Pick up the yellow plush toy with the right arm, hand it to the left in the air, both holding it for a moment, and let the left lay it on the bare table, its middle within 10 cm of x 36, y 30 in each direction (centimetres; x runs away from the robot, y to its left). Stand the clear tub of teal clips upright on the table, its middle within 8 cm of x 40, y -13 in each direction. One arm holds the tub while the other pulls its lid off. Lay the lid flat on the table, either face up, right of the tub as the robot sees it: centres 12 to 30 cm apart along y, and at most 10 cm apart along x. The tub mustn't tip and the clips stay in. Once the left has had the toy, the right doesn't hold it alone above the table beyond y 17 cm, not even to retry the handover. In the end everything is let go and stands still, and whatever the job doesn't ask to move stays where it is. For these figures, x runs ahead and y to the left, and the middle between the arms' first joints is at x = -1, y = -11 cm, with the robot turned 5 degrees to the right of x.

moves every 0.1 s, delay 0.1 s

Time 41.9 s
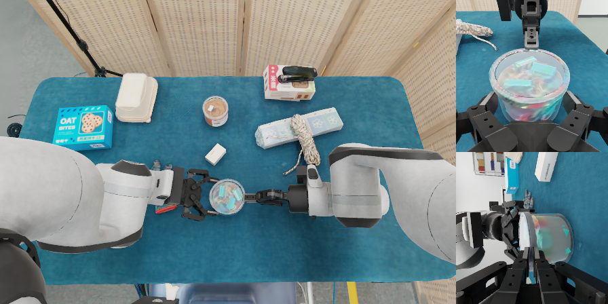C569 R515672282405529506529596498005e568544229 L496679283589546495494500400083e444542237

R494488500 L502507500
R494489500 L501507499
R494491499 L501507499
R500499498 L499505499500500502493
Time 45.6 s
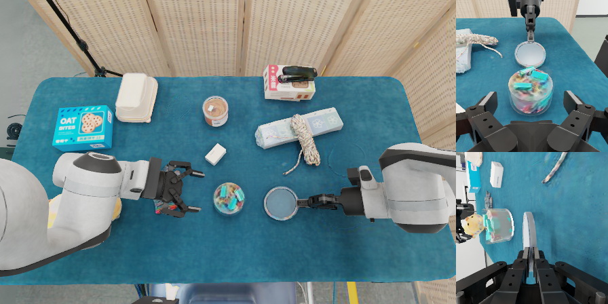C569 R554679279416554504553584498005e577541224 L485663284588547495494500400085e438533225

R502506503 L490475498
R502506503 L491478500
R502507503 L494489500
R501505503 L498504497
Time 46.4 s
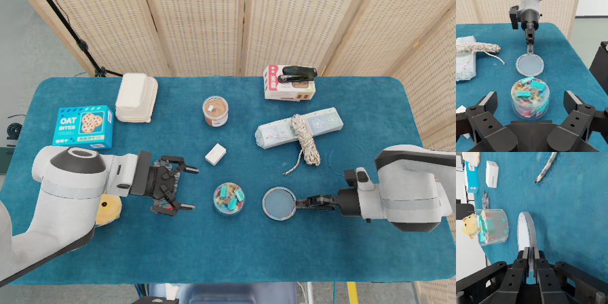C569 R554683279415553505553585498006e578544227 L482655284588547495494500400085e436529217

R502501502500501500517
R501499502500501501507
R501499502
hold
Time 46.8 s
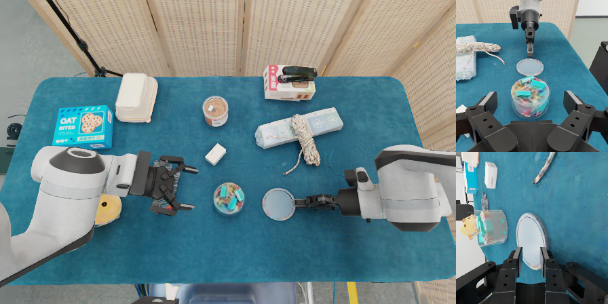C569 R555683279415553505553585497024e578544228 L482655284588547495494500400085e436529217

hold
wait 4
R509497499
R519493499
R525482498
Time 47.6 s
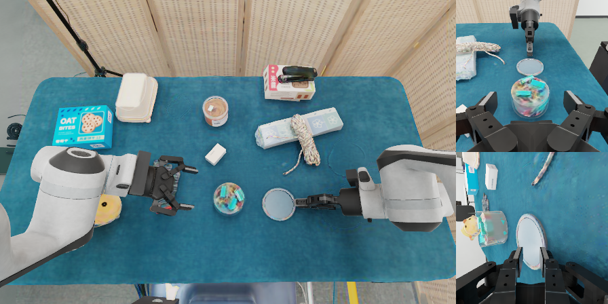C569 R557682280415553506553585497023e578544227 L482655284588547495494500400085e436529217

R524473497
R513479497
R508479497499500500540
R507478497499500500540
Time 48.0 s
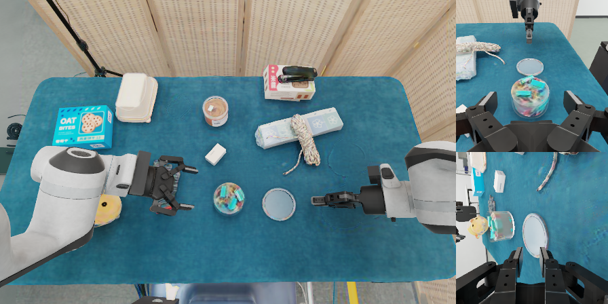C569 R565674279415553506553585497025e580540222 L482655284588547495494500400085e436529217

R510472498500499499540
R507481498500499499540
R501489496500499500539
R500491497500500500530
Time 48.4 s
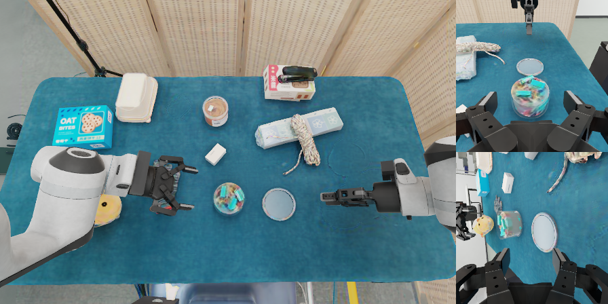C569 R568665279415553506553585497060e579536216 L482655284588547495494500400085e436529217

R502486499500500500521
R502486498500500500511
R501491497
R501494497
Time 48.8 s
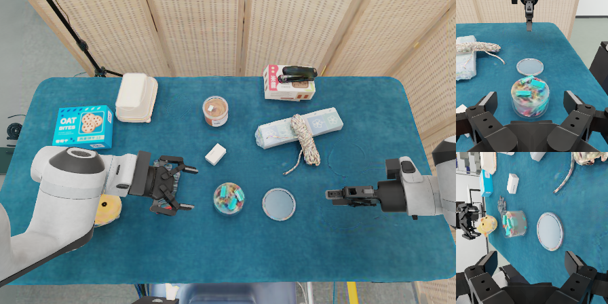C569 R568660279415552506552585497085e578534213 L482655284588547495494500400085e436529217

R501492498
R501492498
R501492498
R501495498
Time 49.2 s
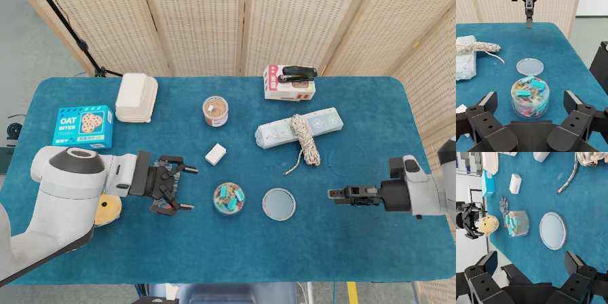C569 R568657279415552506552585497085e577533211 L482655284588547495494500400085e436529217

R500498498
R500500498
R500500498
hold
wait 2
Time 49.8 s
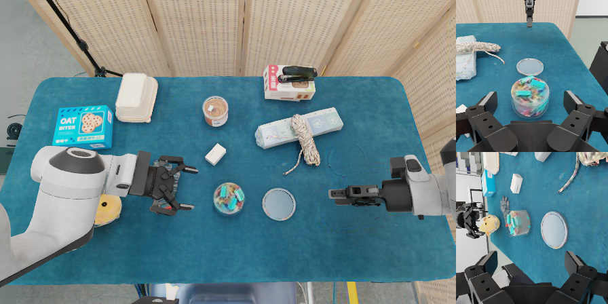C569 R569657279415552506552585497085e577533210 L482655284588547495494500400085e436529217

hold
hold
hold
hold
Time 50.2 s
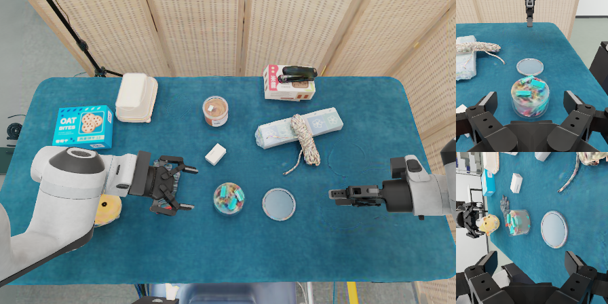C569 R569656279415553506553585497085e577533210 L482655284588547495494500400085e436529217

hold
hold
hold
hold
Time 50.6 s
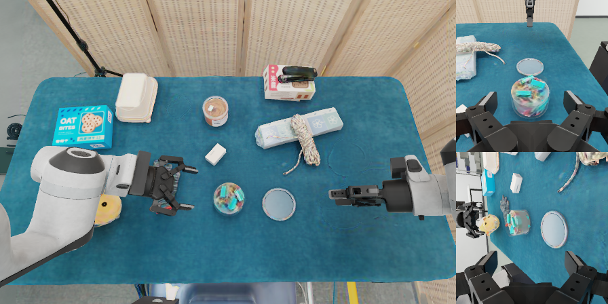C569 R569656279415553506553585497085e577533210 L482655284588547495494500400085e436529217

hold
hold
hold
hold
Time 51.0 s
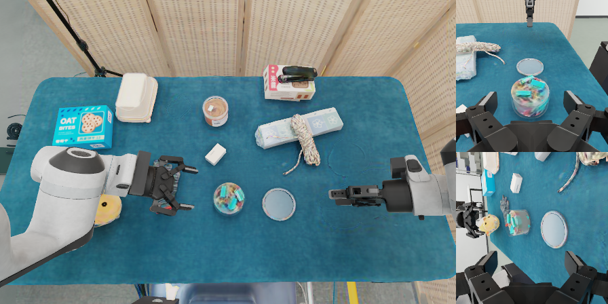C569 R569656279415553506553585497085e577532210 L482655284588547495494500400085e436529217

done
